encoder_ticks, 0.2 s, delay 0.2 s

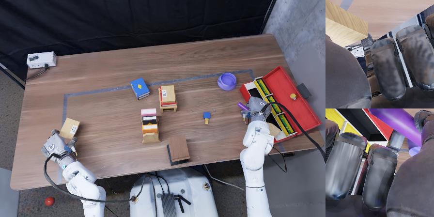R joints -72 0 5 -126 -99 -28 47, 491 -382 110, 23 -5 -97, -55 82 -18, 16, tips -49 -152 236, -46 -177 237, -25 -147 137, -3 -149 134, 15 -155 126. L joints 76 12 -5 -115 70 39 -11, 507 453 81, 39 11 -91, 40 87 28, 59, tips -79 133 229, -81 206 228, -35 153 129, -16 156 127, 5 164 120. Camera 117 77 1038, 43 -8 -90, -18 -98 0
1232,2053,2100,610,927,1731,2579,16,-49,-152,236,-46,-177,237,-25,-147,137,-3,-149,134,15,-155,126,2914,2181,1987,737,2847,2491,1922,59,-79,133,229,-81,206,228,-35,153,129,-16,156,127,5,164,120

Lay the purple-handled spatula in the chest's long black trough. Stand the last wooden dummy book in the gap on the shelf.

1324,2087,2088,717,842,1617,2527,0,-49,-152,236,-46,-177,237,-25,-147,137,-3,-149,134,15,-155,126,2980,2228,2008,698,2881,2431,1982,16,-79,133,229,-81,206,228,-35,153,129,-16,156,127,5,164,120
